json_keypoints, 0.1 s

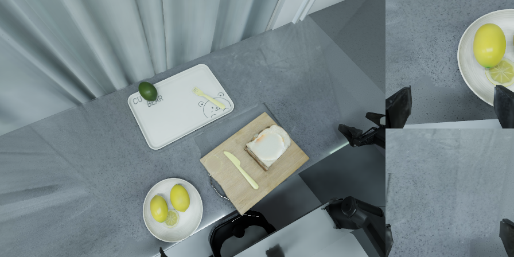R 251 -380 153, 82 -5 -57, -6 -100 0, 99. L 186 353 141, 68 6 -73, -2 -99 -11, 69. Camera 251 194 763, 32 -15 -94, -44 -90 0
{"right": {"points": [152.9, -373.8, 221.1, 255.0, -321.0, 152.4, 247.5, -439.4, 152.7]}, "left": {"points": [104.1, 345.9, 228.6, 185.3, 309.4, 136.7, 187.3, 397.5, 146.2]}}

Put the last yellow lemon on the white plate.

{"right": {"points": [152.8, -373.7, 221.3, 254.9, -320.5, 152.6, 247.5, -439.7, 153.1]}, "left": {"points": [104.0, 344.9, 230.8, 185.1, 304.5, 140.6, 188.6, 392.7, 147.5]}}
